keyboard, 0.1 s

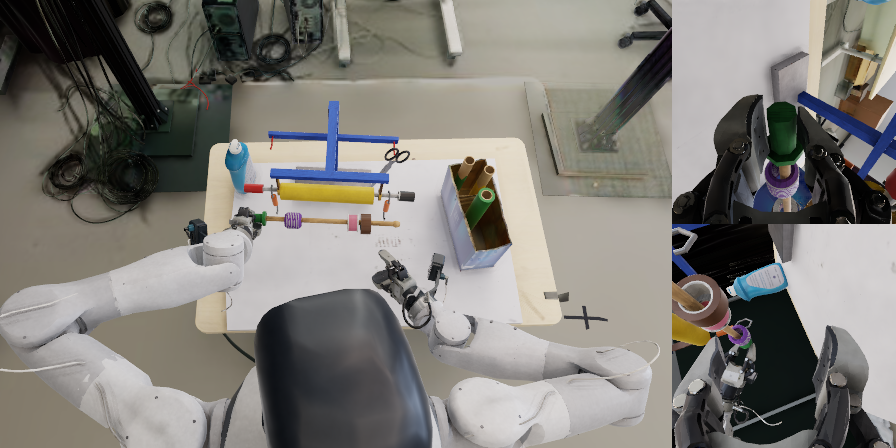R 118 1093 367, -54 28 79, -1 94 -35, 74. L -200 1032 460, 4 71 71, 3 -71 70, 22. Camera 1213, 1 92 40, 100 -1 0

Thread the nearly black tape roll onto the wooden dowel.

R> x1 L> s1 x22
